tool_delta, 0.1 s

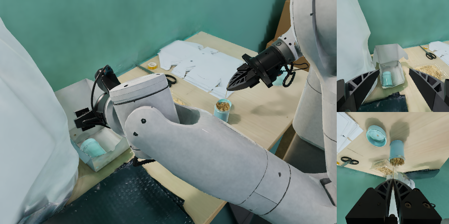R 187 483 636, -79 57 -21, 27 3 -96, 1. L -141 394 438, -44 57 69, 84 0 54, 80. Camera 616, 0 68 73, 100 0 0

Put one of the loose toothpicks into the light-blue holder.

R501499502500500500499
